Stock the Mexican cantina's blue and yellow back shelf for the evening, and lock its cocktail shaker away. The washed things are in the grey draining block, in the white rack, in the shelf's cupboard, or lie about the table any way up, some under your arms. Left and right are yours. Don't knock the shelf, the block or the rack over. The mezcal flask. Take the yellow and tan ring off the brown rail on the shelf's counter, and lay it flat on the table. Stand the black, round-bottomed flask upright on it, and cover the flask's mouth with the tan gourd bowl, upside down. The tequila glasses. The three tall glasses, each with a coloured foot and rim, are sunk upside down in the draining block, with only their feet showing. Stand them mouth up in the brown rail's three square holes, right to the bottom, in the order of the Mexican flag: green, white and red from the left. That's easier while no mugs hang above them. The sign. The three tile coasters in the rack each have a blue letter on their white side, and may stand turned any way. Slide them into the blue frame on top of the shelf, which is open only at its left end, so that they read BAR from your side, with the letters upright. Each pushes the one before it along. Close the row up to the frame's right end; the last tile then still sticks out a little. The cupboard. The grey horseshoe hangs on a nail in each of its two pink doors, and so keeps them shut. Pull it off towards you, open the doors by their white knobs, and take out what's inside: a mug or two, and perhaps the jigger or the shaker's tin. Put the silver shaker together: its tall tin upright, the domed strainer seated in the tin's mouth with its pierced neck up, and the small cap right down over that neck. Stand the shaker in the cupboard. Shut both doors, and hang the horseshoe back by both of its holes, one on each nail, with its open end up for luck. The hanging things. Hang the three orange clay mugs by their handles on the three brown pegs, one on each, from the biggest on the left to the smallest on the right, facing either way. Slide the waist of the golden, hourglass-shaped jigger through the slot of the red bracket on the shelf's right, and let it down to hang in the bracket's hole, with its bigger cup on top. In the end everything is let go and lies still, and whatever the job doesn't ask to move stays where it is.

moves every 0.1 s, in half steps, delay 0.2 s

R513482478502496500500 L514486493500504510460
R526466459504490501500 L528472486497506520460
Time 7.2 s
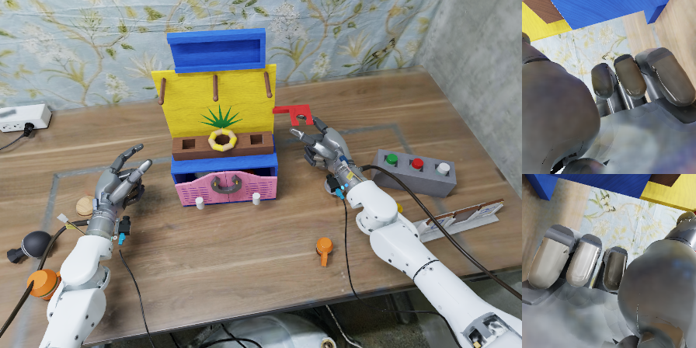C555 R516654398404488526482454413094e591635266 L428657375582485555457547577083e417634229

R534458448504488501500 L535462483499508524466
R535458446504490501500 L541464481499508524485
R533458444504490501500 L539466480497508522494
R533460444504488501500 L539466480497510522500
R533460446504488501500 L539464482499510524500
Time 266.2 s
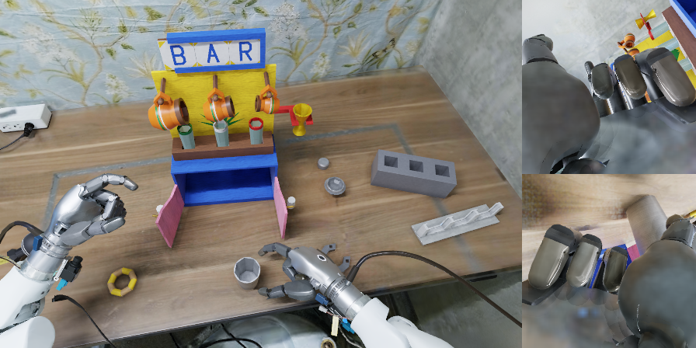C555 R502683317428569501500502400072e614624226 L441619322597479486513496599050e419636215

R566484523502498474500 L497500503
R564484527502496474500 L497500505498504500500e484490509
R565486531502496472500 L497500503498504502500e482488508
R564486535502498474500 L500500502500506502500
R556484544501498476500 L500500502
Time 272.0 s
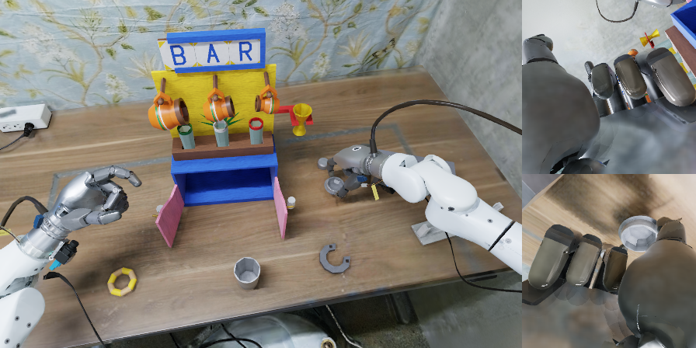C555 R547686378499600500512500401048e616612272 L440619324593481469531499595050e407627227

R502502498500500500460
R502502498500500500460
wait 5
R502482498 L529500490496496491500
R500462500 L556500478493492484500
R497450503 L571506467492496482500
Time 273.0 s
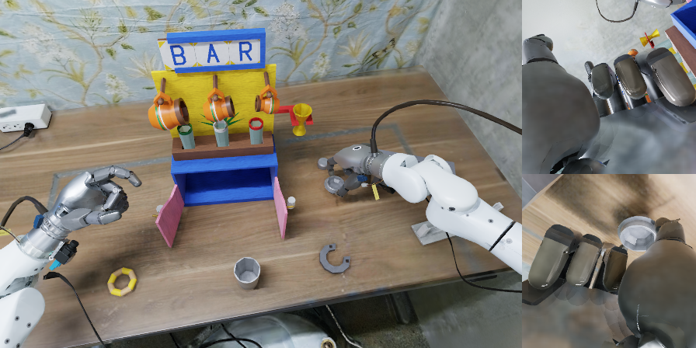C555 R548686377500600500512500401048e617611272 L441618325594479472529499596050e408628225

R486442499502500509490 L574512474492496482500
R479438491503500515490 L577516485490492479500
R480444489505500515490 L571518486490494481500
R471446481505500524490 L547514490495498487500
R462448469505502534490 L523510499497498493500
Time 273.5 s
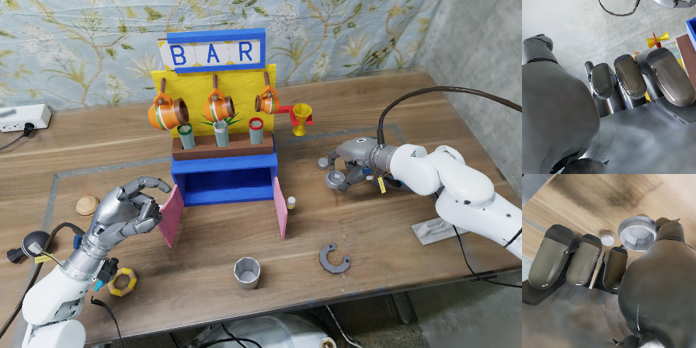C555 R545674375492600500511501401048e620608270 L458621321590462480522502597050e414633214

R474466478503500521490 L510506502
R475468476503500521490 L510508502498498498500
R464456469505500532490 L516510504
R473466475503500523490 L514510501
R473470473503500523490 L512508503499500496500
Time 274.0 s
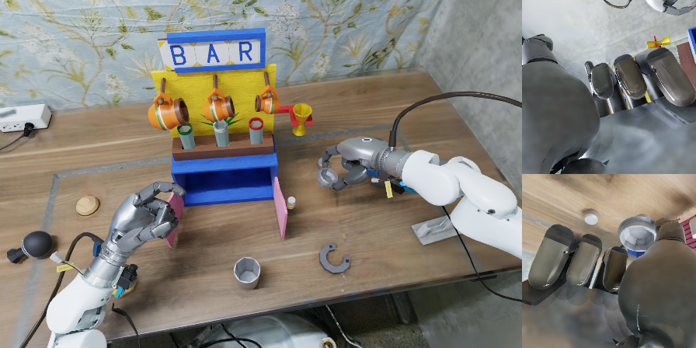C555 R536664368467594503510506401048e623608262 L461622321589459482521503598050e418635212

R462456471505500534490 L511506505
R471468475502500525490 L512506503
R475470476501502523490 L509506504498498498500
R462456471503502531490 L513508505497498495500
R469466474503500523490 L512508501
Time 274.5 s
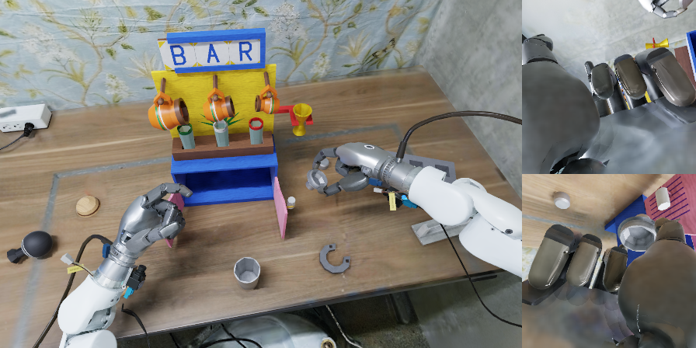C555 R530657362448586504507509401048e623611253 L463624322588456484520503598050e420636213

R471470475502500525490 L514510501498500498500
R464460471505500534490 L513510505498498498500
R454460459505500540490 L517512506499498496500
R456464459503500540490 L517510506499498496500
R454468459501500539490 L517512506497498495500
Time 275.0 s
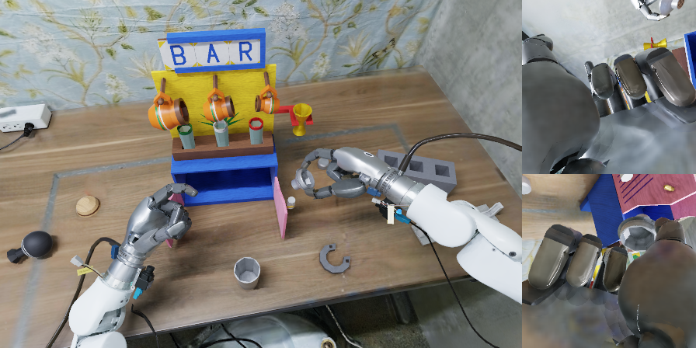C555 R520648354427568506504514401048e620617245 L465626324587453486518504598051e423638214

R454470461501502539490 L515510507
R452472458501502541490 L515512507499500496500
R453474456501500541490 L513512507499498496500
R452476458503500542490 L515512507
R452476460503500540490 L515512507499498496500
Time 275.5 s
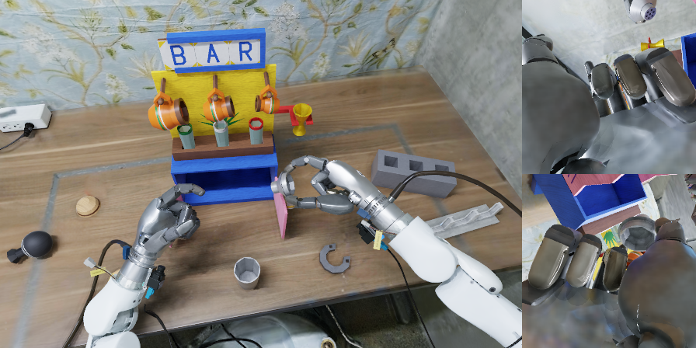C555 R509640344408539508498516401048e612627236 L468628326586450488517505598051e427639215

R450476460501500539490 L514510509
R452476460501500539490 L515510507497500495500
R453478463502500537490 L513510507
R460482468503500531490 L513510505498500498500
R467484476502500525490 L511506505
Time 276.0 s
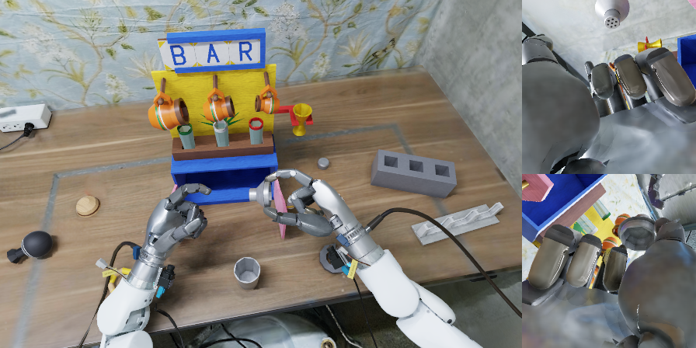C555 R497633333400503509492517402048e600636231 L471631328584447490516506599051e430641217

R480490487501500515490 L508504502500500498500
R484490490501500513490 L506502501
R486488491501500515490 L508504502
R482488488501500515490 L508502502498500498500
R486490491502500511490 L506502501
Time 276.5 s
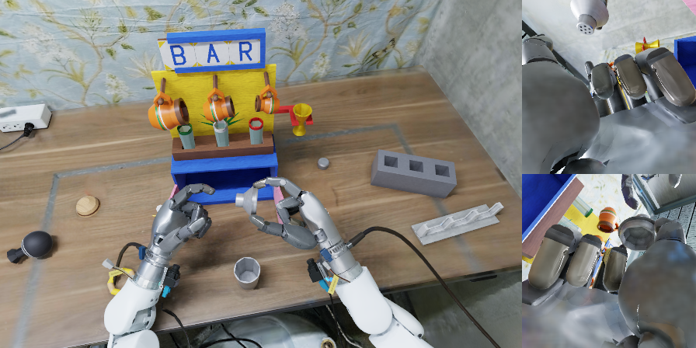C555 R493632330401491509490516402048e592639230 L472632329583446490515506599051e432641218

R487490493502500511490 L506502501
R487490493502500511490 L506504501
R488490491502500511490 L506504501
R489490493502500509490 L506502499
R494492499 L506500499
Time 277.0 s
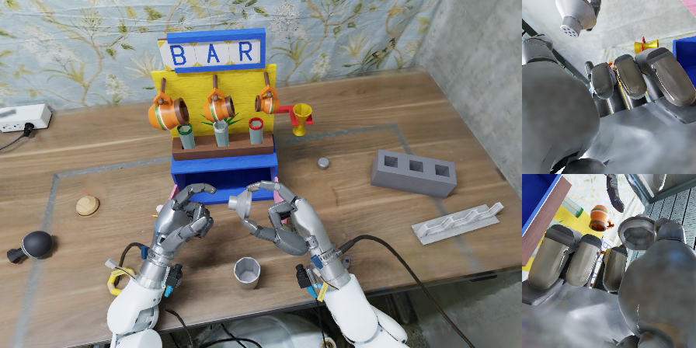C555 R490630327402482509488516402048e588641231 L472633330583445491515507599051e433641219

R498494502 L504500499
R500494502 L504500499
R500494502 L504500499
R500494502 L504500499
R500494500 L505500497
R498496500 L502500498
L502500498
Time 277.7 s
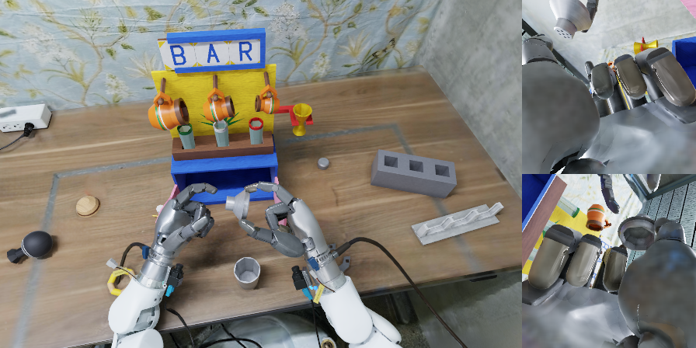C555 R490630327402480509488516402048e586642231 L473633330583445491515506599051e433642219

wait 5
L517488496500498498500
L532478493
L539474491
L532476493
L526482496
L519486496
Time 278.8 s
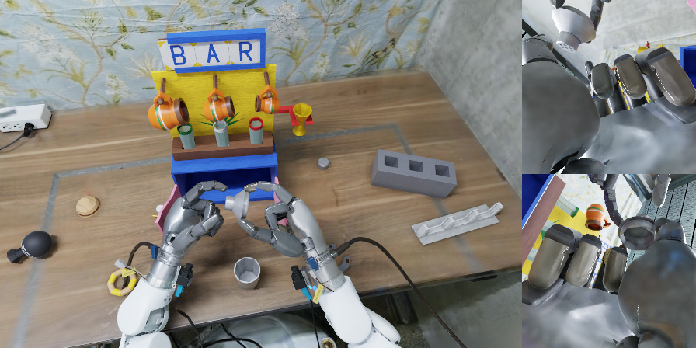C555 R489629327402480509488517402048e586642231 L479628329583444491514506599051e434642217

L511494498
hold
hold
hold
hold
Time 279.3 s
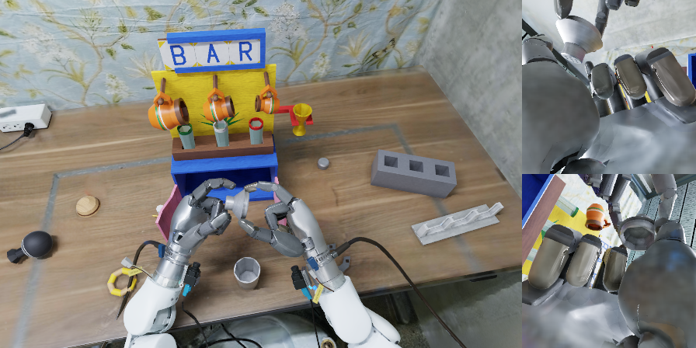C555 R489629327402480509488517402048e586642231 L482627328583444491514506599051e434642215

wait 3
L500500500500500498460
L500500500500500498460
L498500500500500498473
L498500500500500500481
L500500500500498500481
L500498500500498500481
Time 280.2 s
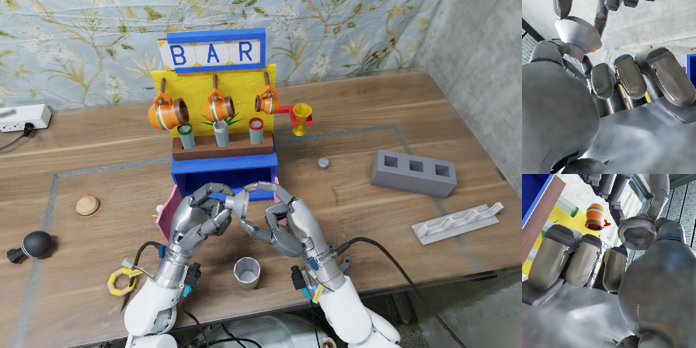C555 R489629327402480509488517402047e586642231 L482627328582444491515506599023e435642215

hold
hold
hold
hold
R502500500500500500524
R502500500500500500524
